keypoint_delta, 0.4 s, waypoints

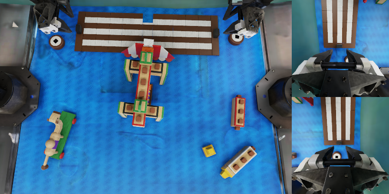R 275 608 376, -38 92 4, 4 -2 100, 45. L -260 618 390, 37 93 -2, -3 -1 -100, 50. Camera 678, 0 98 20, 100 0 0

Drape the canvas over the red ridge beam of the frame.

R499506499502500491502503500 L501497500500500502500499502
